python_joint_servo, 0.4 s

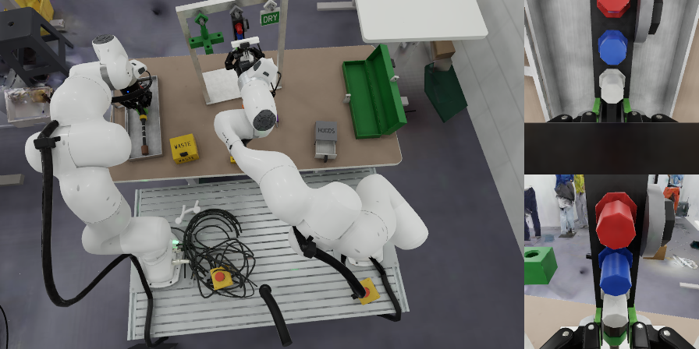R joints -61 -50 98 -117 68 192 -10, 582 15 317, 97 16 -18, 16 -99 0, 25. L joints -2 16 7 -113 -2 118 1, 556 453 29, -17 -1 -99, 8 -100 -1, 25. Camera -182 3 1127, 34 -2 -94, -9 -100 -1
right.servo_j([-1.069, -0.868, 1.717, -2.041, 1.179, 3.355, -0.172])
right.gripper.move(0.025)
left.servo_j([-0.041, 0.271, 0.115, -1.964, -0.039, 2.059, 0.021])
left.gripper.move(0.025)

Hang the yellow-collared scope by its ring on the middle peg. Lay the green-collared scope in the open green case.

right.servo_j([-0.967, -0.903, 1.644, -2.107, 1.207, 3.331, -0.165])
right.gripper.move(0.000)
left.servo_j([-0.047, 0.198, 0.116, -1.903, -0.029, 1.926, 0.007])
left.gripper.move(0.000)
